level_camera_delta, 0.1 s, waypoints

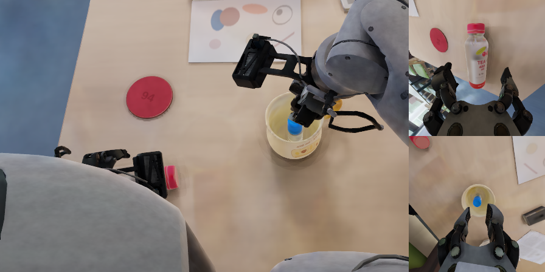R 42 743 376, -31 94 15, 42 -1 91, 36. L -255 783 270, 17 90 40, 10 39 -92, 101. Camera 867, -13 90 41, 99 14 0

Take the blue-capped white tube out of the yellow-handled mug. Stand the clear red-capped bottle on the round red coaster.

R493534501500501501499 L506536520500499499499
